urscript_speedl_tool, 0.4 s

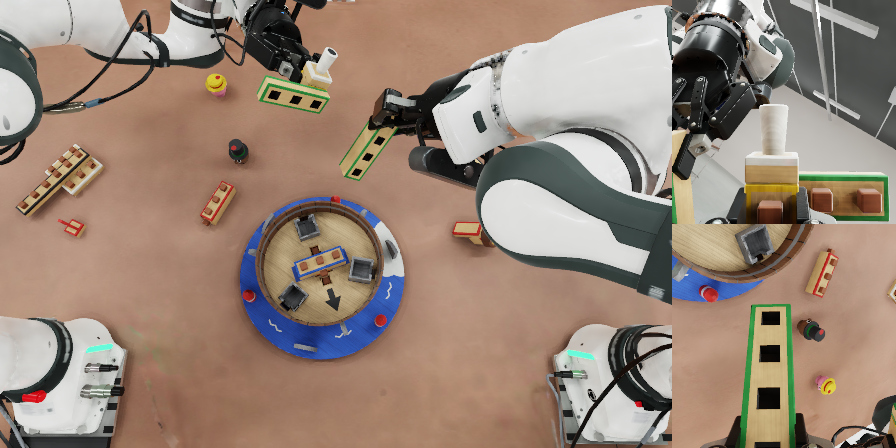R 70 501 326, -53 78 33, -83 -56 -2, 32. L -44 466 377, 41 -29 -87, -80 -57 -18, 31. Camera 849, 0 95 32, 100 0 0

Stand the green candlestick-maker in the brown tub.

speedl(in_tool([0.082, 0.165, -0.031, -0.17, -0.14, -0.23]), a=5) # right
rq_move(255) # right
speedl(in_tool([0.000, -0.017, 0.064, 0.01, 0.01, -0.01]), a=5) # left
rq_move(254) # left
